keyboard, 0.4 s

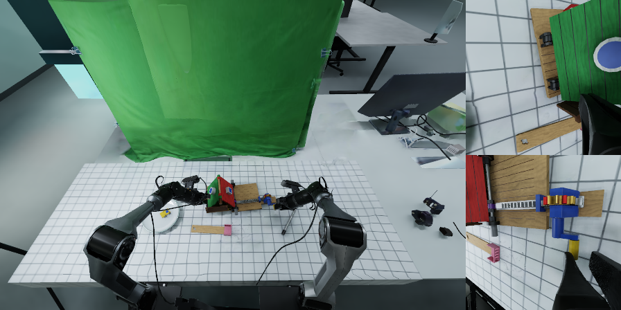R 205 835 398, -51 85 12, 86 50 10, 24. L -140 798 411, 45 86 23, 89 -44 -9, 0. Camera 899, -1 76 65, 100 1 0

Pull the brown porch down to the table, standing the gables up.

R> d6 r10 s1 L> f11 s2
